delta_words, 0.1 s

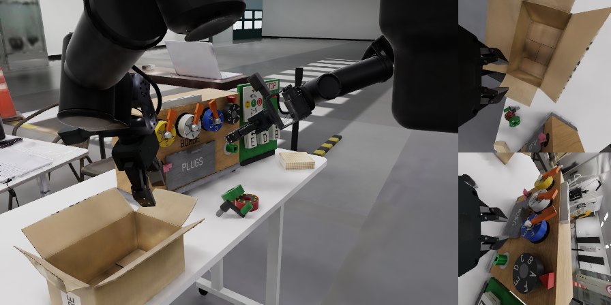R 10 333 1077, -82 54 18, 27 8 96, 33. L -148 315 667, 19 96 22, 16 -25 95, 52. Camera 500, 0 33 94, 100 0 0

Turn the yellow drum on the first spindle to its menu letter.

R left 7 up 18 near 28 tipnear 4 cw 3 open 1 L right 12 up 4 away 6 tipaway 3 ccw 4 tipright 1 open 23
